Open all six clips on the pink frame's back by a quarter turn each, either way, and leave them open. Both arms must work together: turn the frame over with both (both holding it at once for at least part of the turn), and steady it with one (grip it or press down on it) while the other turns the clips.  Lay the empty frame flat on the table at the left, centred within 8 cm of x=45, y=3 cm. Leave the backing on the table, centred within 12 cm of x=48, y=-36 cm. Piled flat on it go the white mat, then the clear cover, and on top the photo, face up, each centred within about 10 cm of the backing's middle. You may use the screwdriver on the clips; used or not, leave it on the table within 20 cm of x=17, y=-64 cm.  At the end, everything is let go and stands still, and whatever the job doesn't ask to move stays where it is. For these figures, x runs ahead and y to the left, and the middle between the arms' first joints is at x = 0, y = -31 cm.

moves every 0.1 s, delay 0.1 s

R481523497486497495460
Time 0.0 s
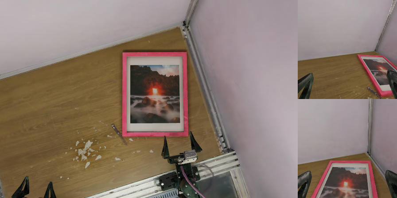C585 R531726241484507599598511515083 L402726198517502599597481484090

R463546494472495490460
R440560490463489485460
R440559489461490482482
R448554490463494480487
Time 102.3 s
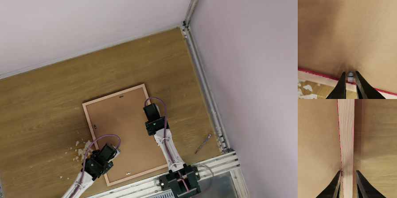C585 R514803246501600500595499530013 L449803204499600497581499441006

R500513493495499498500 L494514497498408506495
R500513493495499498500 L493515497499406506495
R500513493495499498500 L493515497499428506495
R500513493495499498500 L493515497498451506495
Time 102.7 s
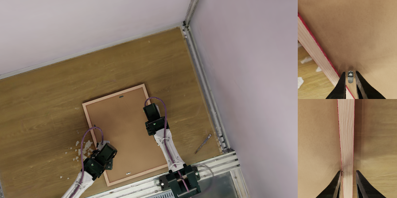C585 R514803246501600500595499530013 L450803204500600496599500513006

R500513493495499498500 L492515497498472506495
R500513493495499498500 L492515497498485505495
R500513493495499498500 L492515497498491505495
R500512493495499498500 L492515497498494505495
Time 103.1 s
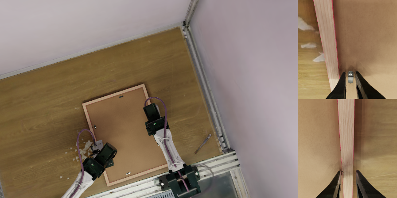C585 R514803246501600500595499530013 L450803204500600496594501533006

R500513493495499498500 L491515497498496505495
R500513493495499498500 L491515497498497505495
R500512493495499498500 L491515497498497505495
R500515493494499498500 L482507490500499504495
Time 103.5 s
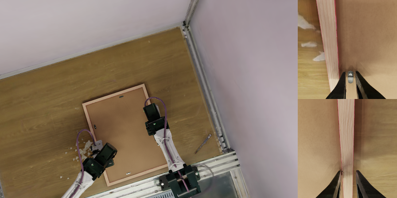C585 R514803246501600500595499530013 L450803204501600497594500535006

R501517492493499497500 L473499483502500502495
R501521490491499497500 L471498479501500503495
R502526488489499496500 L472496477500500504495
R503525488490499496500 L483491491499500506495
R504525488491499496500 L488486499497499508495
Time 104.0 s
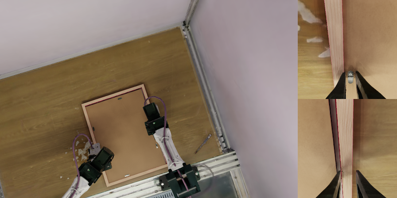C585 R513803246501600498595500530013 L448803202504600501594496534006

R504525488492499496500 L493483504496499509495
R504525488492499496500 L497483510496499509495
R504525488492499496500 L499488511498499507495
R504525488492499496500 L500492511499499505495
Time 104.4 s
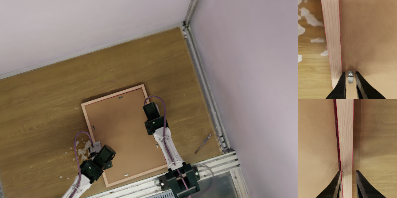C585 R513803246501600498595500530013 L449799205499600497594502534006

R504526488492499496500 L500494510500499504495
R503526488492499496500 L502494512501499503495
R503526488492499496500 L504495515502499502495
R503526488492499496500 L505495517503499502495
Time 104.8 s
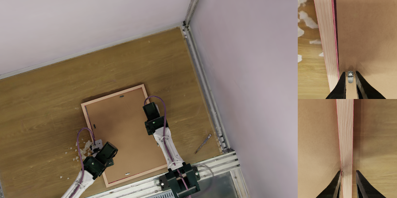C585 R513803246501600498595500530013 L449799205496600493594507534006

R503525488492499496500 L503494514504499501495
R503525488492499496500 L503493512505499501495
R503525488492499496500 L498491502506499500495
R504525488492499496500 L494490494506499500495
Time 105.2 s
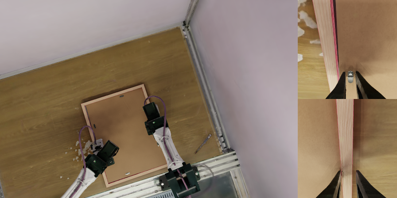C585 R513803246501600498595500530013 L450800205495599491594508533006

R504525488492499496500 L492490491506499500495
R504525488492499496500 L489487488506499501495
R504525488492499496500 L486484486505499502495
R504525488492499496500 L486484486504498501495
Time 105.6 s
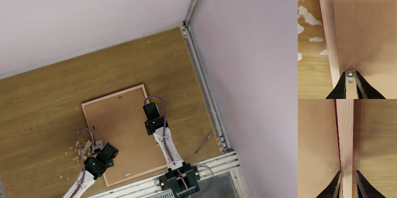C585 R513803246501600498595500530013 L449800202496600493594506533006

R504525488493499496500 L486488488504498501495
R504525488493499496500 L487490494504498501495
R504525488492499496500 L487491498504498501495
R504525488492499496500 L487492501504498501495
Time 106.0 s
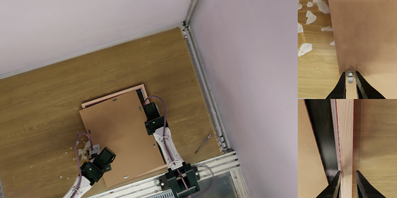C585 R513803246501600498595500530013 L446798199495600493594507533006

R504525488493499496500 L485492502504499501495
R504525488493499496500 L485492502504499501495
R504525488492499496500 L486492503504499501495
R504525488492499496500 L488493504504499501495
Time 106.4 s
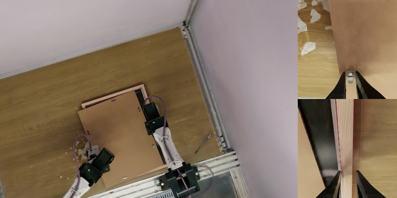C585 R513803246501600498595500530013 L444798198495600493594507533006

R504525488492499496500 L490493503504499501495
R504525488493499496500 L491493503504499501495
R504525488493499496500 L491493503504499501495
R504525488492499496500 L492493503504499501495
R504525488492499496500 L491493503504499501495
R504525488493499496500 L491493503504499501495
R504525488493499496500 L491493503504499501495
R504525488492499496500 L491493503504499501495
R504525488492499496500 L491493503504499501495
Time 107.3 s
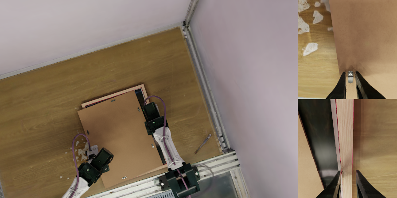C585 R513803246501600498595500530013 L444798198495600493594507533006

R504525488492499496500 L493493504504499501495
R504525488493499496500 L496494504504500501495
R504525488493499496500 L499497504
R504525488492499496500 L501499504
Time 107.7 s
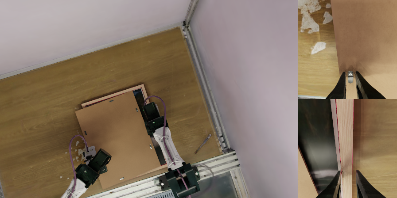C585 R513803246501600498595500530013 L442796198494600494594508534006

R504525488492499496500 L501499504
R504525488493499496500 L502499504
R504525488493499496500 L502499504
R504525488493499496500 L502499504
R504525488492499496500 L502499504
R504525488492499496500 L502499504
R504525488493499496500 L502499503
R504525488493499496500 L502499503
R504525488492499496500 L502499503
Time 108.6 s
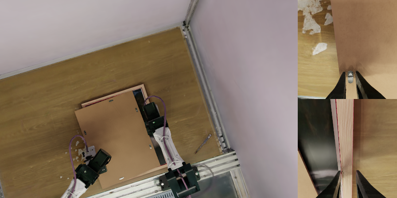C585 R513803246501600498595500530013 L441796198493600495594508534006

R504525488492499496500 L503499503
R500502499501500500522 L501501504
R496479509509501504522 L500504506
R493481507510499504515 L498506507
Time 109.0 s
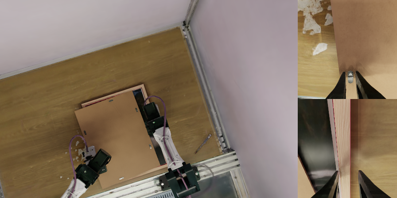C585 R514803246502600498596499530033 L441796198493600495594508534006

R489480505511498505500 L496508508
R491493500506498503500 L495509507500500500495
R495509495499498500500 L495510507
R498516495495499498500 L497509505
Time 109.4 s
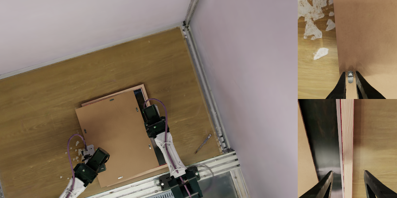C585 R512800247499600506595500531034 L439797200494600496594507534006

R499518495494500497500 L499509503
R499517495494500497500 L500508501
R499514495495500498500 L500508501
R499511496496499498500 L500508501
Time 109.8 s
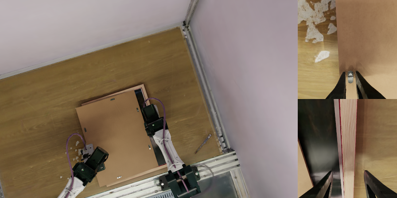C585 R512804246501600501595499530034 L439797201494600497594507534006

R499510496496499498500 L500508500
R499509496496499498500 L500508500
R499509496496499498500 L500508500
R499509496496499498500 L500508500
R499508496496499498500 L500508500
R499508496496499498500 L500507500
R499508496496499498500 L500507500
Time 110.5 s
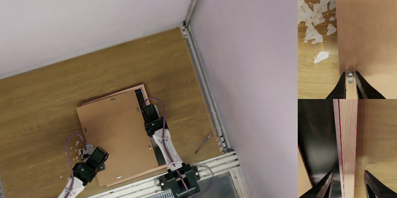C585 R512804246501600501595499530034 L439798201494600497594506534006

R499508496496499498500 L500506499
R499508496496499498500 L499506498
R499508496496499498500 L499505498
R499508496496499498500 L499505497
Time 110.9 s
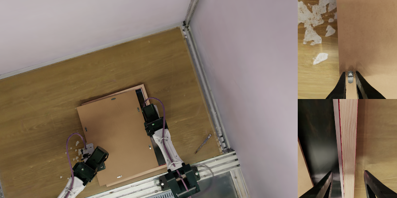C585 R512804246501600501595499530034 L440798202495600497594506534006

R499508496496499498500 L499505498
R499508496496499498500 L499505498
R499508496496499498500 L499505498
R499508496496499498500 L499505497
R499508496496499498500 L499505498
R499508496496499498500 L499505498
R499508496496499498500 L499505497
R499508496496499498500 L499504497
R499508496496499498500 L499504497
R499508496496499498500 L499504497
R499508496496499498500 L499504497
R499508496496499498500 L499504497
R499508496496499498500 L499503497
R499508496496499498500 L499502498
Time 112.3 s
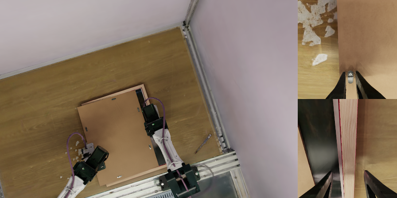C585 R512804246501600501595499530034 L440799202494600497594506534006

R499508496496499498500 L498501497
R499508496496499498500 L498501497
R499508496496499498500 L498501497
R499508496496499498467 L492501495499500502495
R499508496496499498467 L486501494499501502495
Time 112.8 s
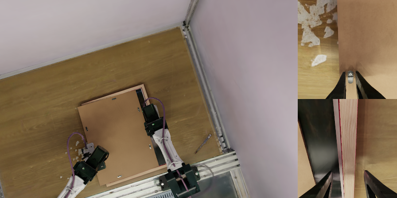C585 R511804245499600500595501530021 L440799202495600497594506534006

R502509496497499497480 L480500492498501503495
R501508496497499498488 L476497491498501503495
R504502501498499499488 L471494489498500504495
R507496505499498499488 L467492487498500504495
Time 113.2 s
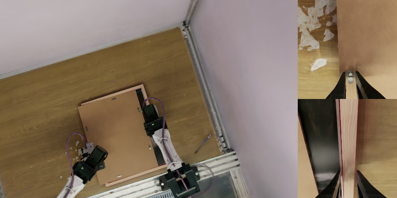C585 R512804246500600500595500531013 L436801202495600498594505533006

R512494515 L467491485498500504495
R517493524499497499490 L469490485498501504495
R524492538499497499490 L471490486498501504495
R528491545500496499490 L472490488498501504495
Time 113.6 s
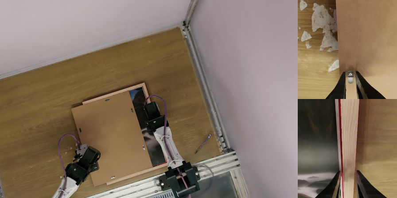C585 R515804250500600499595500532013 L430801200494600497594506534006

R531490552 L473490487498501504495
R535489556 L473490485498501503495
R538489560501500500490 L472491483497501504495
R541489562 L471491482497501504495
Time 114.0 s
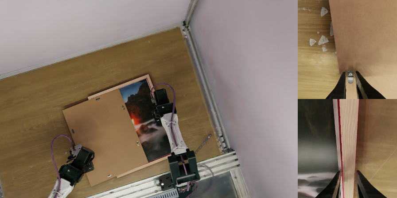C585 R526804266500600496594501534013 L424799199494600499594507534006

R543490561 L471492483496501504495
R542490557 L472493483496502504495
R540491551502497500490 L473493483497502503495
R539491547502496500490 L474494483497502503495
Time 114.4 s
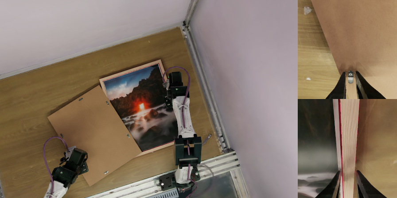C585 R539804284501600497595500532013 L417799197492600497594508534006

R538492539502496500490 L475494484497502503495
R537494533502497500490 L476495486498502503495
R534496523502497500490 L476495487498502503495
R531498518502497500490 L475496488499501503495
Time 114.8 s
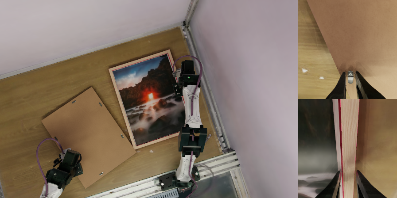C585 R549804293501600498595500531013 L411800194490599494594511533006

R523501512501497500490 L477494493
R517503510501496500490 L480495495502502500495
R510502507501496500490 L483498509502502499495
R506502505500496500490 L485501523502502498495
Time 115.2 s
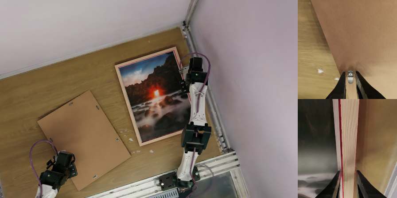C585 R554804295500600499595500531013 L404800193489599494594513533006

R505502504500497500490 L487503535501500497495
R504502505500497500490 L489505544501499497495
R504503504500497500490 L503502544500499497495
R504502504500497500490 L516499539500500497495
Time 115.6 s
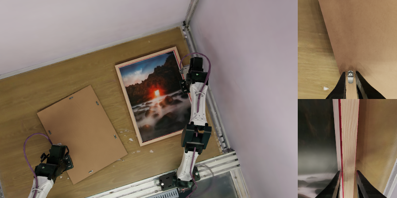C585 R554804295500600499595500531013 L400803204489599495593512535006

R504502504500497500490 L529496535499501497495
R504502504 L536495532499501497495
R504502504 L539494531499500497495
R504502504 L539494531500499496495
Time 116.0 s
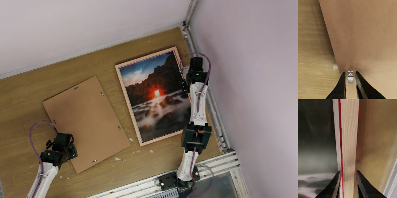C585 R554804295500600499595500531013 L407804216490599496594511532006

R504502503 L535494531501498496495
R503502503 L533495531501498495495
R502502501 L528498527502498493495
R501502501 L524501523503498492495
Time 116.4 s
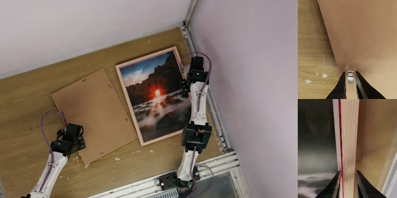C585 R555804296501600500594500533013 L415806226491599496594510532006

R500502500 L517506509502498492495
R498503500 L512510500501498491495
R498502500 L511508498501498492495
R498502500 L511508499501498492495
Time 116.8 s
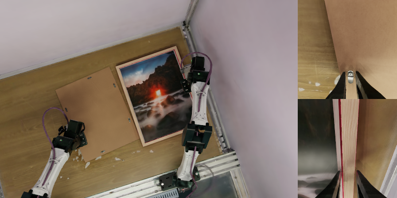C585 R556804296501600500594500533013 L416807228492600498594509532006

R498502500 L512508499500499492495
R498503500 L512508498499499493495
R498502500 L512508498499499493495
R498502500 L512508498499499492495
R498502500 L512508499499498492495
R498502499 L512508498499499493495
R498502499 L513508498499499493495
R498502499 L513508498499499493495
R498502499 L512508499499498493495
R498502499 L511508499499498493495
R498502499 L511508499499499493495
R499502499 L511508499499499493495
R499502499 L512508498499499493495
R500502499 L512508498499499493495
R500502499 L512508498499499493495
R500502499 L511508499499498493495
R499502499 L511508498499498493495
R500502499 L511508499499498493495
R500502499 L512508498499499493495
R500502499 L512508498499499493495
R500502499 L512508498499499493495
R500502499 L511508499499499493495
R500502499 L511508499499499493495
R500502499500500500514 L512508499499498493533
R499502499500500500506 L512508498499499493533
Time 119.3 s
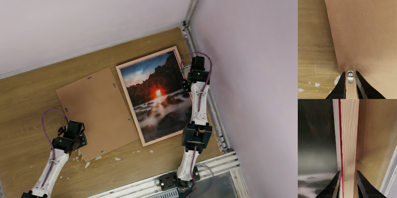C585 R556804296501600500594500533013 L416807228492600498594508532010

R500502499500500500505 L512508498499499493528
R500500500 L500500500500500500500
R500500500
hold
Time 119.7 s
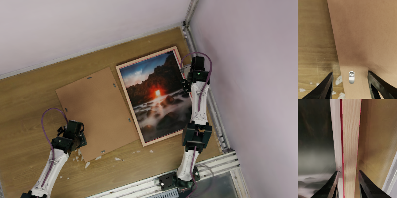C585 R555804296500600499594501533019 L415806228492600498594508532038

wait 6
R501487496498500500500 L501489496498500499500
R501473492497500500500 L502477491496500499500
R502461500500502500500 L508465500500499496500
R502450511505503500500 L515454510505497492500
R478451505509503500500 L510452523512487481500
R453457492509503502500 L503454530518477471500
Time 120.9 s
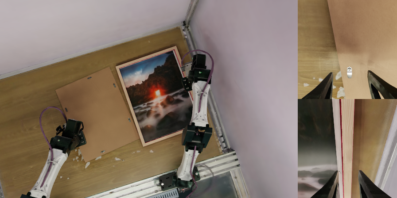C585 R555796298500600503595499532019 L417799232498600502593501536038

R430470476507503503500 L493451536522470462500
R415466479512502503500 L485448542526466458500
R413465486517503504500 L483441542528469455500
R417470488518504505500 L486435542530472453500
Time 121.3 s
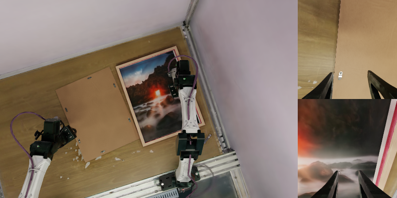C585 R533794288500600502594499535019 L408790240521595525574469559038

R421477488518506506500 L481422536534477452500
R421480488517506506500 L474410531537481452500
R419480489518505507500 L469401517539487455500
R417477492519505507500 L467393507540493459500
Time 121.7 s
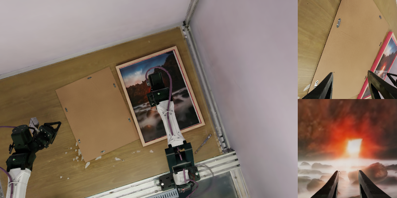C585 R505795278496599512593499536019 L393771249542565563531425558038

R422480496520505509500 L471393489540500464500
R428482499521505510500 L474394475540505469500
R445491499518504509500 L481401456538511476500
R458496498516504509500 L485405443537516482500
